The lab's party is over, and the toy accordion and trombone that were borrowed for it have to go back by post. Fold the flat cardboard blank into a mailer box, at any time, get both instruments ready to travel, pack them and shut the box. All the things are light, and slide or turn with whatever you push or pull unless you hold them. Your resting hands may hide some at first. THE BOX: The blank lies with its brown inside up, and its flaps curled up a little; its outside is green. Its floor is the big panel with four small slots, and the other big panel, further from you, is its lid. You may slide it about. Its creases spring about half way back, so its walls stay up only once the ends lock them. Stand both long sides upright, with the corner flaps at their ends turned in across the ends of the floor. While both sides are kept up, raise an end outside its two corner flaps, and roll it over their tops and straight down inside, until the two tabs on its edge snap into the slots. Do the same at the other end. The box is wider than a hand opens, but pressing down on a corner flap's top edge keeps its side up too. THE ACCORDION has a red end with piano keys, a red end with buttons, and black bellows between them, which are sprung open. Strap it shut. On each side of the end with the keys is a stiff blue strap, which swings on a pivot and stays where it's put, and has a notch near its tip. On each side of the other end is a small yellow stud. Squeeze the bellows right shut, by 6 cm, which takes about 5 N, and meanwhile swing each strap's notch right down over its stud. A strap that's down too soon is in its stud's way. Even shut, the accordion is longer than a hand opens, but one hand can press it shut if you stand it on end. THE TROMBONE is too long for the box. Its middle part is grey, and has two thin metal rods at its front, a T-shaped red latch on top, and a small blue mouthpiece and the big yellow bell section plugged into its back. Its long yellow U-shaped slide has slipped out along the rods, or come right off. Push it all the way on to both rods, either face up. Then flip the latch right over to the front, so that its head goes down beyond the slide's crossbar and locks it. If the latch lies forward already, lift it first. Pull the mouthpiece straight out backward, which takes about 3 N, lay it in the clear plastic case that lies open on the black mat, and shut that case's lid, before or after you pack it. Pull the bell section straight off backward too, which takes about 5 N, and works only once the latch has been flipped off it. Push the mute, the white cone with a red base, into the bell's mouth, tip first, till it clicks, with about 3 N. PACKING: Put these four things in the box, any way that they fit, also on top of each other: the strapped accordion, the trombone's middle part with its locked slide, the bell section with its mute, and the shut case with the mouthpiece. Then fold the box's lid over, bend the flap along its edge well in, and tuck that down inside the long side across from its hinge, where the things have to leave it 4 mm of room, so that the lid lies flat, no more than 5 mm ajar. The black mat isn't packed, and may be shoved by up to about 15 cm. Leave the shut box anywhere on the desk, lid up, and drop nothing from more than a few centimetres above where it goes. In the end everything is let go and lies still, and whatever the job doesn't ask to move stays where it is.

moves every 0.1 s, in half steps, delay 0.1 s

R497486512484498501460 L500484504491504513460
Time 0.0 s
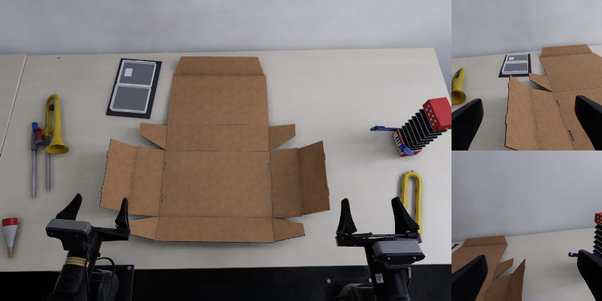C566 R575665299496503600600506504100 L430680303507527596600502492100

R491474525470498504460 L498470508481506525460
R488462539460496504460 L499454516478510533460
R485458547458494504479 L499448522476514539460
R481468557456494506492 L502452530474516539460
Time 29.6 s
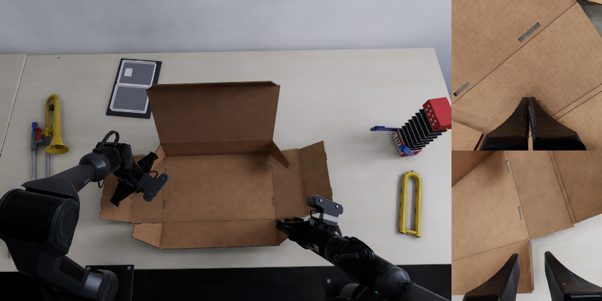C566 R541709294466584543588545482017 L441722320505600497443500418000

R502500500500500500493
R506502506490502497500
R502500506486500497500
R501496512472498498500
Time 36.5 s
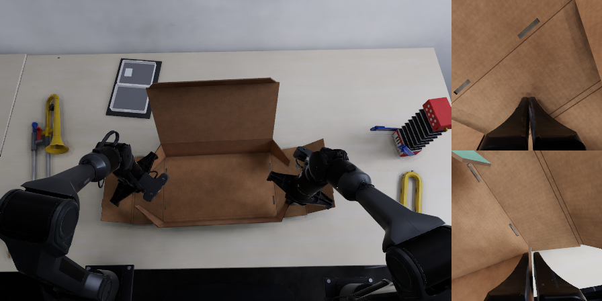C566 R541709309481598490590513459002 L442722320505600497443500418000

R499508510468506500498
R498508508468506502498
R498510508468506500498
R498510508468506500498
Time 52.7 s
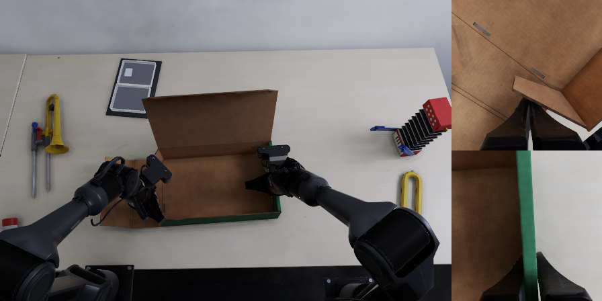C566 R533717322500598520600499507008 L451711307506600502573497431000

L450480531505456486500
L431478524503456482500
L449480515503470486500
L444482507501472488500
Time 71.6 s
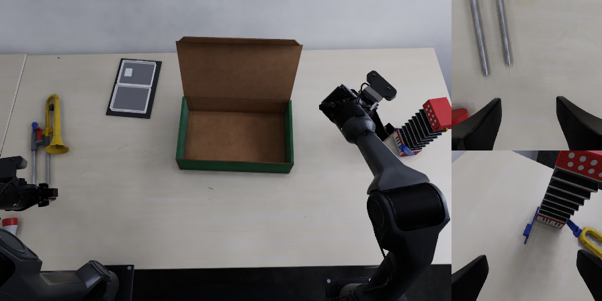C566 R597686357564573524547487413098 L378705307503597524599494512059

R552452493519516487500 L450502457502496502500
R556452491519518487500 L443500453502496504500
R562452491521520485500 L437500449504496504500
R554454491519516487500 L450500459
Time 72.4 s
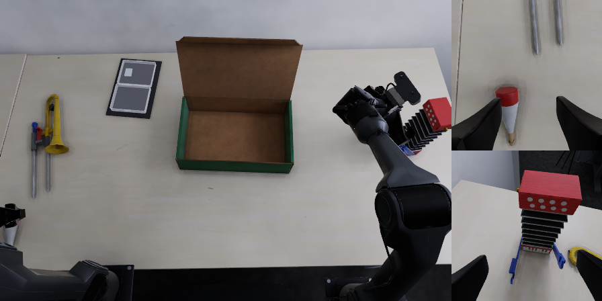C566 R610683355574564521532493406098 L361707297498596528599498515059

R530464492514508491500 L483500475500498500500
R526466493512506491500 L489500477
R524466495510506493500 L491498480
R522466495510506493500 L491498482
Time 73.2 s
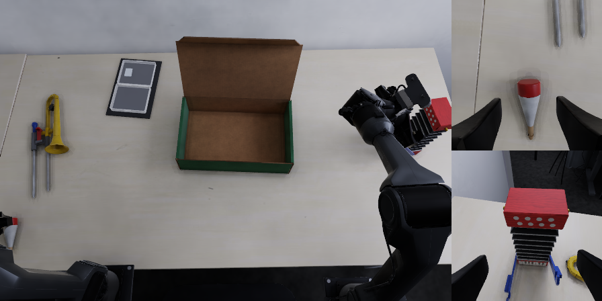C566 R617681354579559519526497403098 L353707292495596529599501516059

R510470497508502496500 L507498490
R508472498506500496500 L509498489
R508472498506500498500 L509498489
R508472498506500498500 L510498491
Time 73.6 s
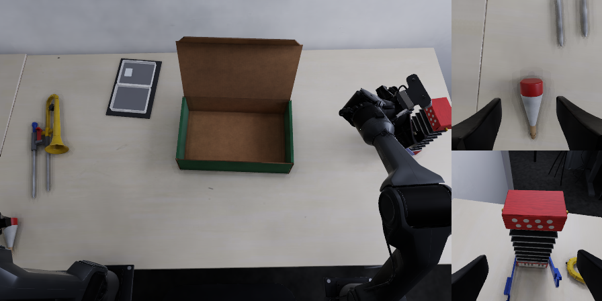C566 R617681354579558519525497403098 L353707292494596529599501517059

R506474498 L508498494
R504482498 L508498496
R502490500 L506498496
L504498498
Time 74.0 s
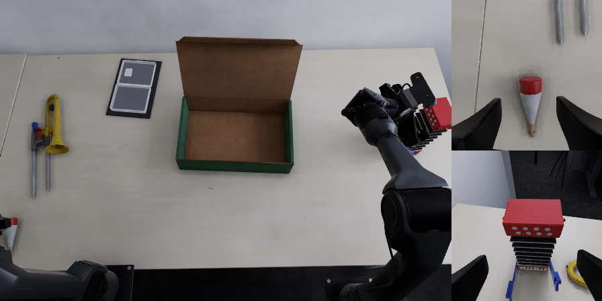C566 R618678354579557521525500403098 L354707292496596529599499517059

hold
hold
hold
R516504503500506500500 L500524506
R531506508500510500500 L501548514502500502500
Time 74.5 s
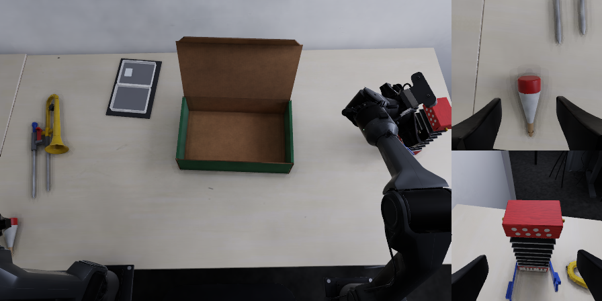C566 R618678354580557520525500403098 L354707291496596529599499517059

R529508508500508500500 L501546512
R529514508498508500500 L501552516
R529516510498506500500 L501552518
R525514511 L503544516
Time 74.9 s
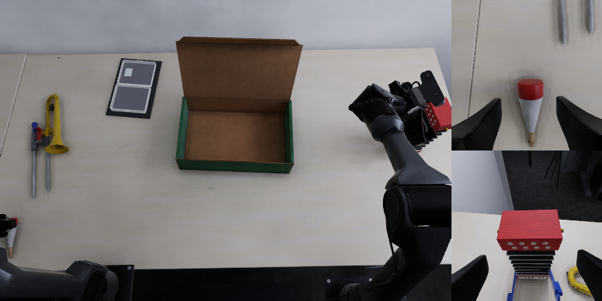C566 R624678355581557516519501402098 L354714293495595530598499517059

R523512509498504500500 L503542514
R519510509 L503538512
R517508511 L503538512
R515508509498500500500 L503534512
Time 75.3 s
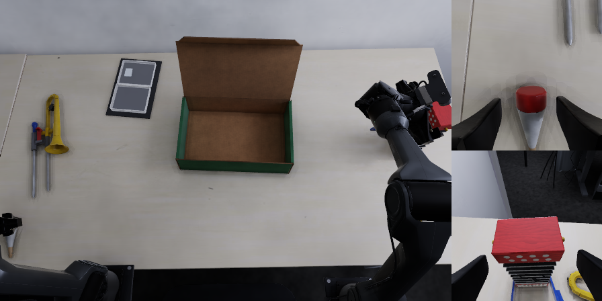C566 R627679355581557514516501401098 L353718294495595530598500518059

R513510511 L504526508
R515510511498500500500 L506518506
R515510513 L506514504
R515510513500500500500 L506512504
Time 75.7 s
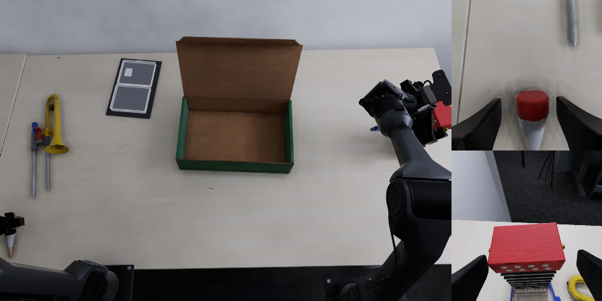C566 R630679355582557512515500401098 L353720295495595530598500518059

R509510512 L506512504
R505508512 L506512504
R501508512 L506510502
R499508512 L504506500
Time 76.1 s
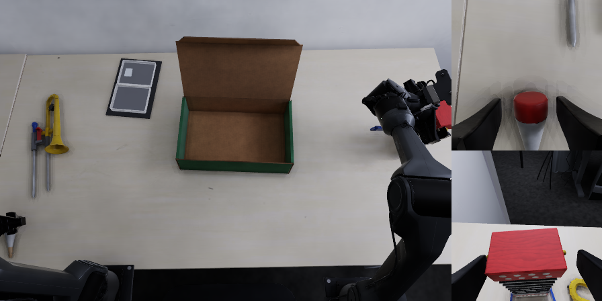C566 R632679355582556511513500401098 L354722295496595530598499518059

R499508512
R499510512
R499508510
R498504506
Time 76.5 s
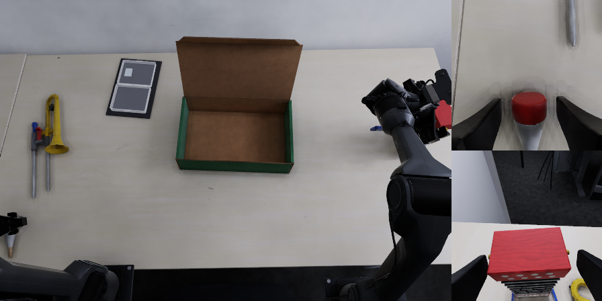C566 R631680356582556512514500401098 L354722295496595530598499518059

hold
hold
hold
R500500500500500500495 L500500500500502502495
R500500500500500500495 L500500500500502502495
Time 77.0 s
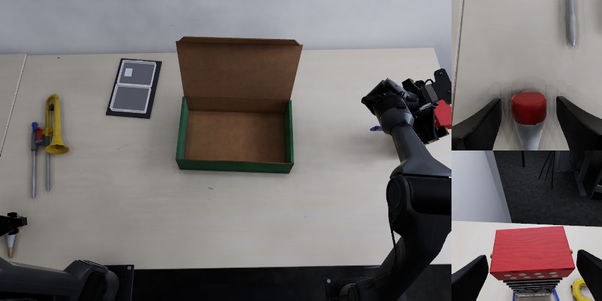C566 R631680356582557512515500401097 L354722295496595530598499517058

R500500500500500500492 L498500500500500500492
R500500500500500500492 L498500500500500500492
R500500500500500500492 L498500500500500500492
R500500500500500500492 L498498500500500500492
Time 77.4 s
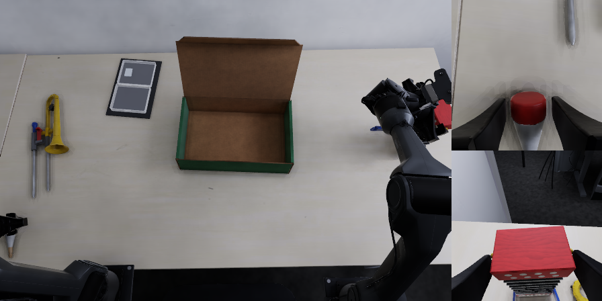C566 R631680356582557512515500401087 L354722295495595529599500517048

R500500498498500500492 L498498500500500500492
R500502498498500500492 L498500502500500500492
R500502498500500500492 L498500500500500500492
R500502498500502500492 L498498500500500500492
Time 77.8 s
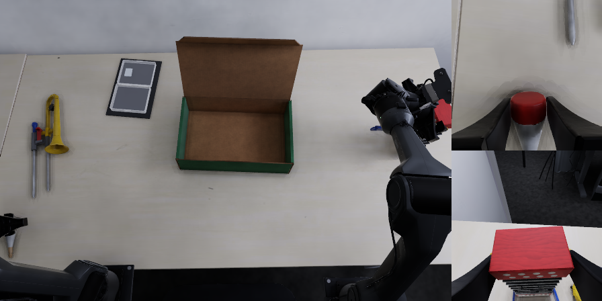C566 R631680356582556512515500401076 L354722295496595529599499517036

R500502498500502502495 L498498500500500502492
R500500498500500500495 L496498500500500502495
R500502498500500500506 L496498500500500502495
L498498502500500500506
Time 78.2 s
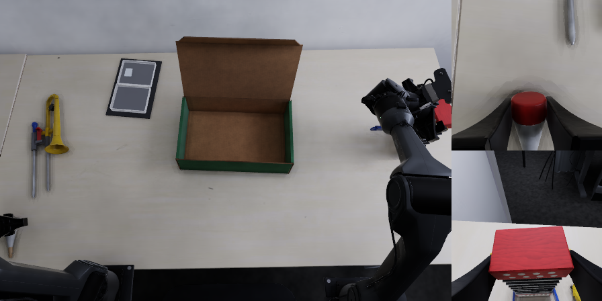C566 R631680356582556512515500401076 L354722295496595529599499517035

hold
hold
hold
R498490500 L500484500
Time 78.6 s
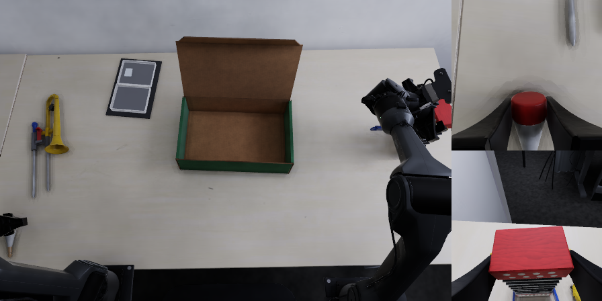C566 R631680356582556512515500401076 L354722295495595530599500517035

R494480500500498502500 L500470500
R486478497498490506500 L530470506498508502500
R476480495497482510500 L561474513494518504500
R470480494499478512500 L585482515492524504500
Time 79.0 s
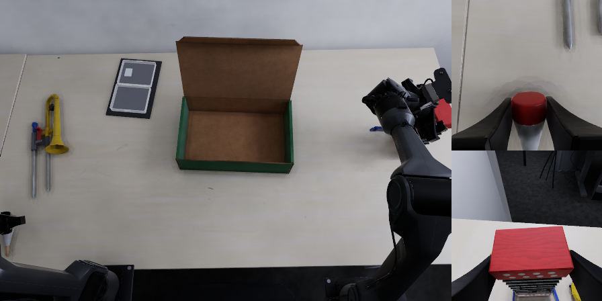C566 R630679356580559514518498402076 L356718297494596529599502513035

R478480497500482508500 L567492508494518502500
R476480497501480510500 L565492510496516502500
R472482496499476512500 L567490516496518504500
R466482494499472514500 L581490522496522504500
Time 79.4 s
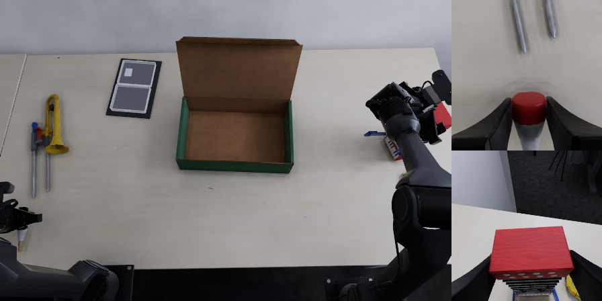C566 R627679354575563520527498404076 L367717299497596527600502503035

R474482497501478510500 L561494513496516504500
R474482497501478510500 L561494511496516504500
R472482494499476512500 L567492514496518504500
R469482492499472514500 L579492520496522504500
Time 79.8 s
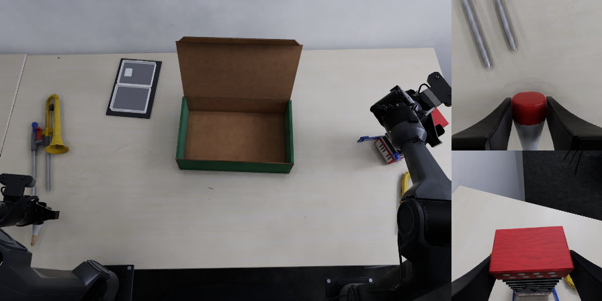C566 R623679353567569526539497408076 L378716303498597525600504492035

R478484495501480510500 L559494511498516504500
R478484495501478510500 L561494509498518504500
R476484493499476510500 L569494510500520504500
R471484490497472512500 L581494514500524504500
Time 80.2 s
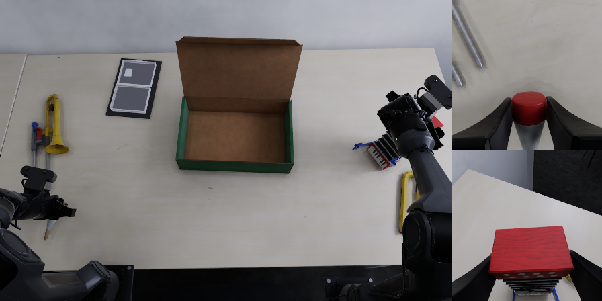C566 R618679350558575532551497414076 L391714307500597524597506478035

R478484495498478508500 L558496507500516504500
R476486493499478510500 L558494507500518504500
R474486493499476510500 L567492508500522504500
R471486490497472512500 L581492510500526504500
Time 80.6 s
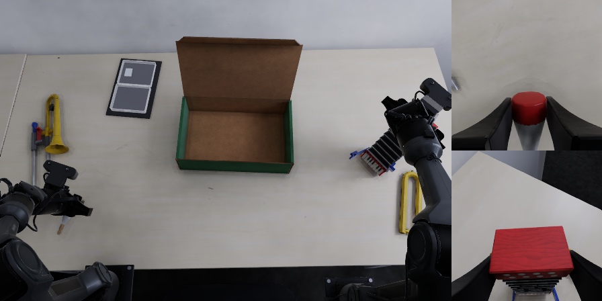C566 R615679348551579534559497420076 L400713309501597524594507468035

R478486493498478508500 L558496503500518504500
R476486493498478508500 L560496501500518504500
R473486491499476510500 L568494500500522504500
R471488490497470510500 L582492503502528504500
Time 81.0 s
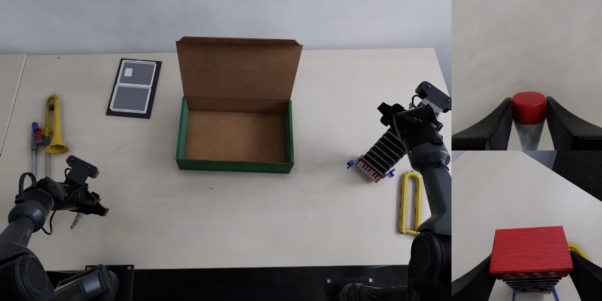C566 R612680346542584535569496427076 L412712311502597524589509456035

R478486495498478508500 L556494499500518502500
R476488495498478508500 L558494499500518502500
R475488491496476508500 L566492498502522502500
R471490486494472508500 L582490499502528502500
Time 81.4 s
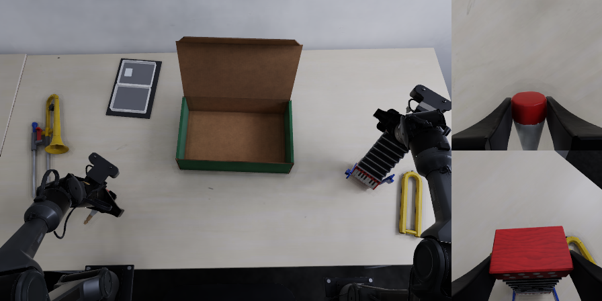C566 R608681343533587536577497437076 L423711312504597524582510444035

R477488489498480506500 L556492497502520502500
R477490489496480506500 L556490499502518502500
R477492487494478508500 L564486502502522502500
R473494481492472508500 L578480506504526502500
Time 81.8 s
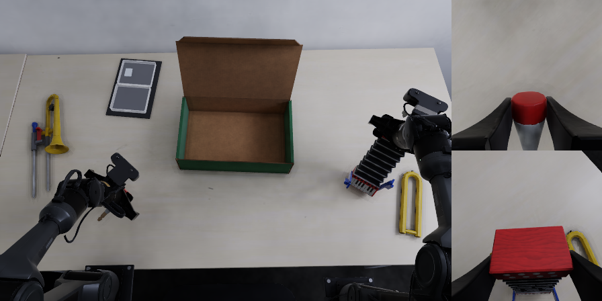C566 R604682341524591534585497448076 L436710312507597524573512432035

R477492487496480506500 L556484505504518500500
R477492485494480506500 L556484503504518500500
R475494485492478506500 L566484502504520500500
R473496479490472507500 L578482504504524502500
